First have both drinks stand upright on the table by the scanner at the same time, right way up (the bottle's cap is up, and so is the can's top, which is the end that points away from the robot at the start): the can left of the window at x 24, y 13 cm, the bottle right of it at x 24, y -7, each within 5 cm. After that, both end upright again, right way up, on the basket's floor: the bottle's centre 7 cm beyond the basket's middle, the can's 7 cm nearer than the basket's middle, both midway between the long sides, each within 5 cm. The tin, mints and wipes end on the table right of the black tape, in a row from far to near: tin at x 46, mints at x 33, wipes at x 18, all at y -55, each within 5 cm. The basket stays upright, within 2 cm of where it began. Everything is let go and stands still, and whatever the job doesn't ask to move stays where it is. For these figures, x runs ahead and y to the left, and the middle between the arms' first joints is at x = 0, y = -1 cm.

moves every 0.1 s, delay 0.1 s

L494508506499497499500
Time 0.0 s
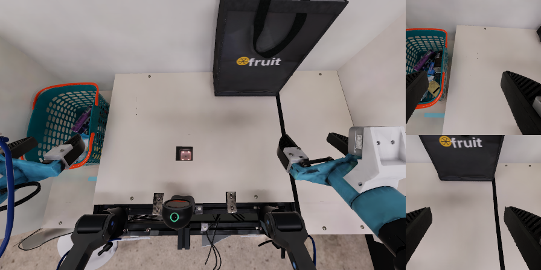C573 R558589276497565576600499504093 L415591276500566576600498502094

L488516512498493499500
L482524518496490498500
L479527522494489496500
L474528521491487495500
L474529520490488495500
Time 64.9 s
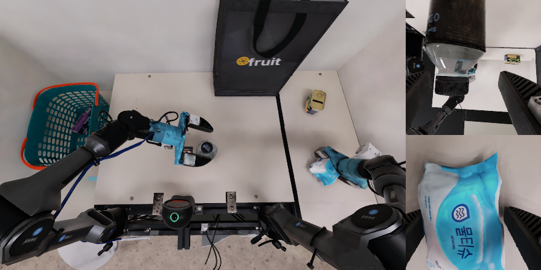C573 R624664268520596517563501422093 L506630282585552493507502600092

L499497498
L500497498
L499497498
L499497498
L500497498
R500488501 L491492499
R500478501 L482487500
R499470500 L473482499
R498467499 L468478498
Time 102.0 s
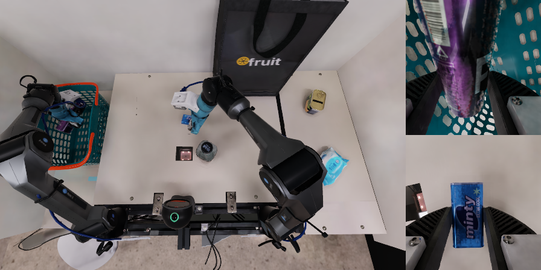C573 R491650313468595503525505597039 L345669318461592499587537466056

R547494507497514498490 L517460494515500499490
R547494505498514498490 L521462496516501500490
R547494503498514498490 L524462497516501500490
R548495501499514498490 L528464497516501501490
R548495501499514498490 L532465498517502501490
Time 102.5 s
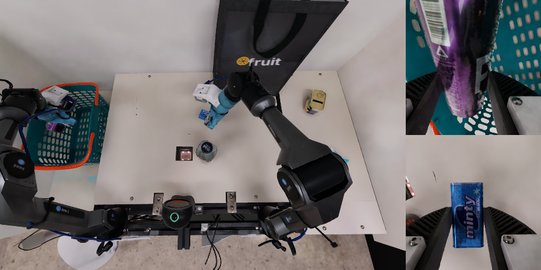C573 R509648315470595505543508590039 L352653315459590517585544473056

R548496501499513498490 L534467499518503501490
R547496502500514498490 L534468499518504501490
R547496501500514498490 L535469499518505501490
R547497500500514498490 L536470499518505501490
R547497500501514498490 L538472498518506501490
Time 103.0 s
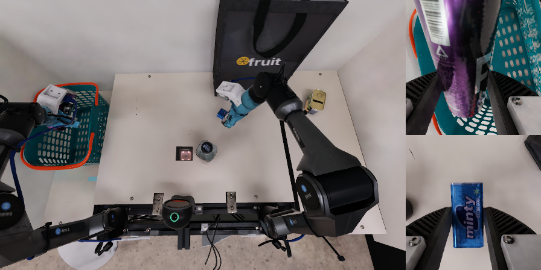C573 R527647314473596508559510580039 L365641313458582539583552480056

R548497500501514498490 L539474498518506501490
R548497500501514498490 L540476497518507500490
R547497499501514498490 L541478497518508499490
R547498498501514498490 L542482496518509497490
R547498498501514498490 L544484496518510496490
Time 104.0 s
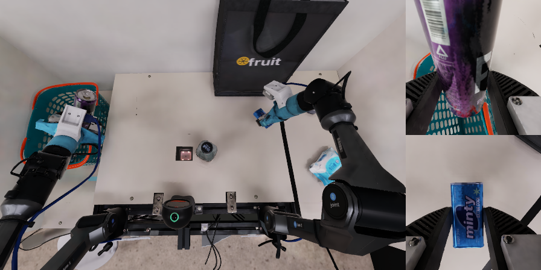C573 R562647312480597517585508553039 L398631307478558578583553484056

R548499496502514497490 L546504492511514489490
R548499495501514497490 L545505491509515488490
R548499494501514498490 L545506490508515487490
R547500494502514498490 L545506488506516487490
R548500494502514497490 L546506486505517486490
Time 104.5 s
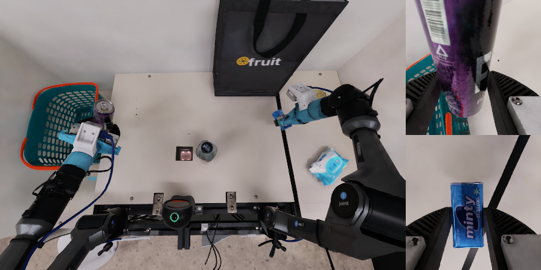C573 R580647310486597522593506535039 L415635302501549587586543474056

R547501495502515497490 L546506484503517486490
R547502494502514497490 L544507483502517486490
R547503493501514498490 L542507482500516485490
R548505493501514498490 L541507481499516485490
R548505494502515497490 L541507480498517485490
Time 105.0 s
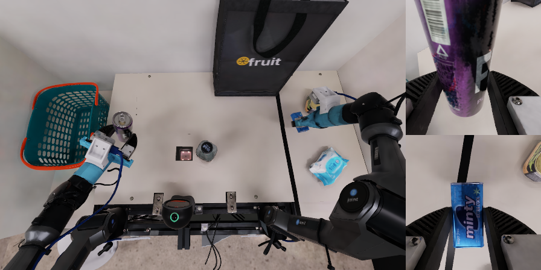C573 R597649307492596526598504517039 L433639295531544584584529454056

R549504495503515497490 L541508479497518486490
R549505496503515497490 L540509477495518486490
R548507495503514497490 L539511476494518486490
R545512495503513497490 L536515475493518486490
R541513496503512497490 L531515477494517487490
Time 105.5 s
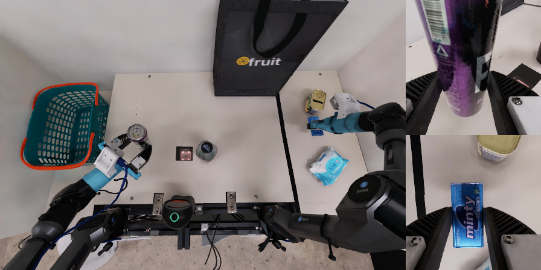C573 R612652305499596529600501500039 L447642287556540572575513435056

R530510498503509498490 L522510484497512491490
R521512499502507499490 L516511489498508493490
R515514500502505499490 L511513492499506495490
R512515499501504500490 L507513495499504496490
R508515498 L503511499500501497490
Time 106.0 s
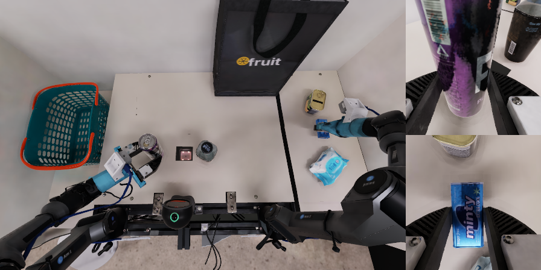C573 R622658305504595531599500490039 L456649280572538558563500422056

R506513499 L501509501
R504511499 L500508502
R504510499 L500507502
R504509499 L500507502
R504510499 L500507502
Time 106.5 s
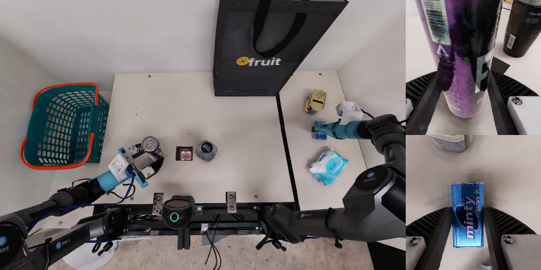C573 R622662304504595531599500489039 L456653280572538558562499422056

R504510499 L499507502
R504507499 L499504502
R504504499
R504501499
R504501498
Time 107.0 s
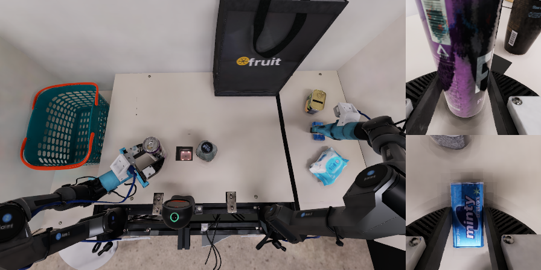C573 R622664305504595531599500489039 L456655280573537558562500422056

R503501499
R503501499
R503501499
R502501499
R502501499
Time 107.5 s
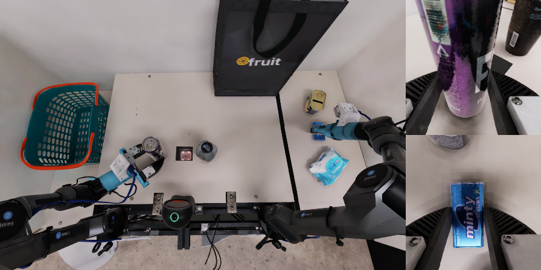C573 R622664304504595532599500489039 L456655281572537559563499423056

R502501499
R502501499
R502501499
R502501499
R502501499
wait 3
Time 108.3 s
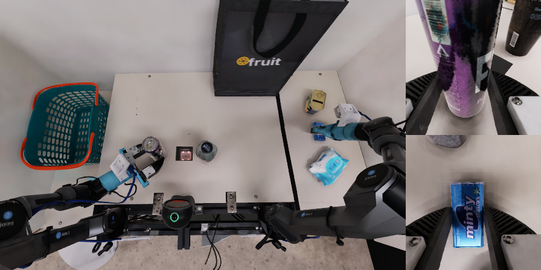C573 R623665304504595531599500488039 L456655281572537559563499423056

hold
R500499500500500500540 L500500500500500500538
R500499500500500500540 L500500499500500500538
R500499500500500500540 L500500499500500500532
R500499500500500500528 L500500500500500500512
R500499500500500500513
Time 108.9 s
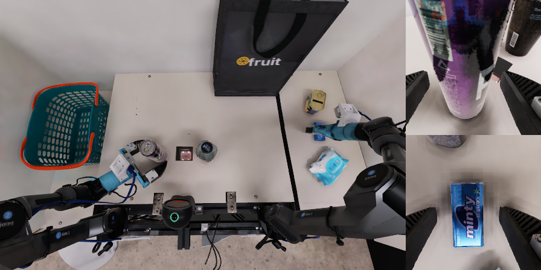C573 R623665304504595531599500488089 L456655281572536559564498423093

R500499500500500500505
hold
hold
hold
hold
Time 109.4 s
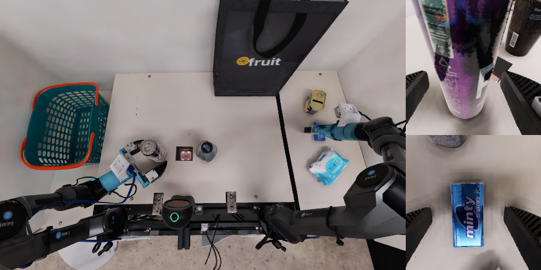C573 R623665304504595531599500488093 L456655281572536559564498423093

hold
R500489500 L500490500
R500478500 L500480500
R499467499500501499500 L501473502
R498461497500502499500 L502471503
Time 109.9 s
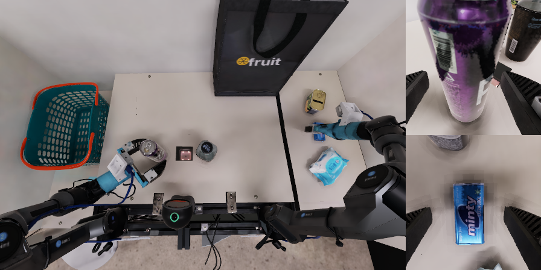C573 R622660305503595532599501488093 L456649281572535560564499423093

R494460492501506498500 L507469507500499502500
R489460487502510498500 L511467512500497502500
R486462484503513498500 L512465515501495502500
R483465481503515499500 L511463518501493501500
R481468479503515499500 L509461520502490500500
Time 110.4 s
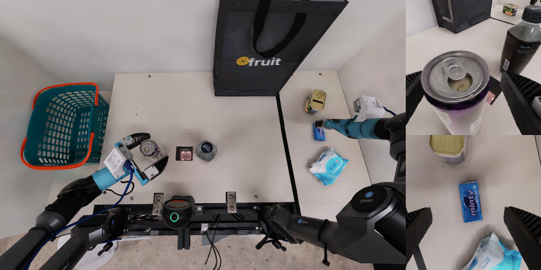C573 R620643300512593536596499473093 L461636284571536561565501424093

R481468479504515499500 L507460521502488500500
R482469478504515499500 L504462522502486501500
R482469478504515499500 L502465523501484502500
R483473480504514499500 L498471521500482504500
R485477482504513499500 L494476518498482505500
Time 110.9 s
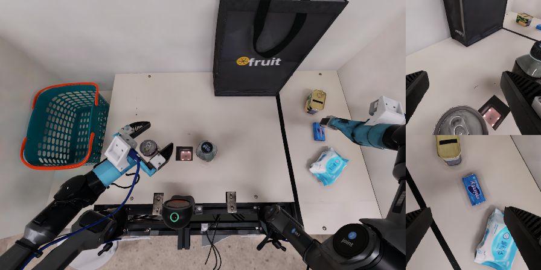C573 R614628292522589539588500452093 L466624291560538571575505434093

R489484486503509499500 L488483509495482506500
R492489489501506499500 L485486502492484507500
R495496493500503499500 L483491491488487510500
R497500495 L483494483484490511500
R498502497 L482495477482493511500
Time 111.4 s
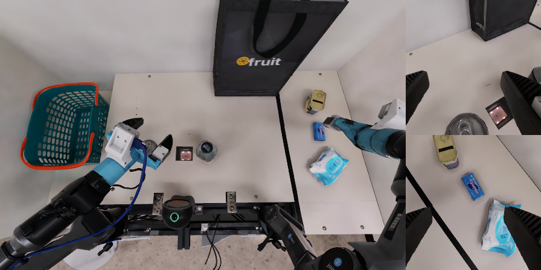C573 R611623289526587541583501444093 L462621292541551576586507449093

R498502498 L481495474480496511500
R498502498 L482496472479499511500
R499502498 L483497471478500510500
R499501498 L488498479485501507500
R499501499 L488501482486501506500
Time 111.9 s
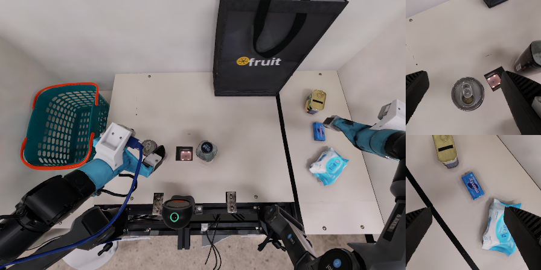C573 R611623289526587541582502443093 L456620282530574560587505450093

R499501499 L488502484486501506500
R499501498 L489501486486501506500
R499501498 L492504488488501505500
R499501499 L494505491490501504500
R499501499 L495506493492501503500
